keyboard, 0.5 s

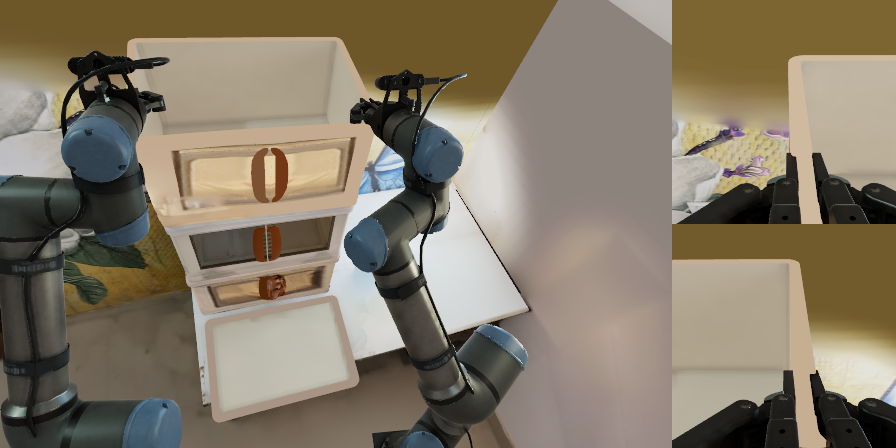R 134 490 675, -25 38 89, 96 0 27, 12. L -337 485 613, -25 39 89, 96 0 27, 12. Camera 1342, 11 81 57, 99 -13 0

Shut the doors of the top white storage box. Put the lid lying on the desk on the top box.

R> r1 k1 z47 L> a1 r1 z47
